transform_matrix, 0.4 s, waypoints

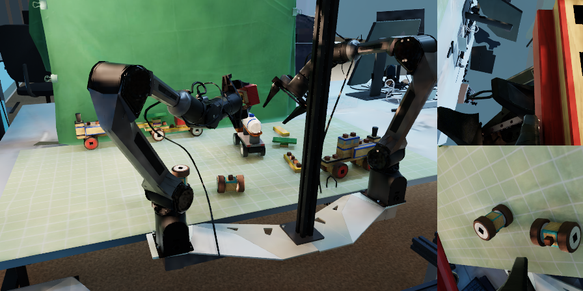R 229 -82 207, 9 65 -75, -40 -67 -63, 74. L 212 33 271, 64 -77 4, 16 18 97, 52. Camera -689 424 499, 88 -31 -36, -33 -94 0
right matrix: 0.911 -0.404 0.086 0.229 -0.357 -0.667 0.654 -0.082 -0.207 -0.626 -0.752 0.207; gripper: 0.074
left matrix: 0.753 0.163 0.637 0.212 0.612 0.183 -0.770 0.033 -0.242 0.970 0.038 0.271; gripper: 0.052

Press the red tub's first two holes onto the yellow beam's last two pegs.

right matrix: 0.926 -0.361 0.108 0.215 -0.285 -0.483 0.828 -0.051 -0.247 -0.798 -0.550 0.266
left matrix: 0.770 0.265 0.580 0.180 0.500 0.313 -0.807 0.044 -0.396 0.912 0.108 0.261; gripper: 0.040
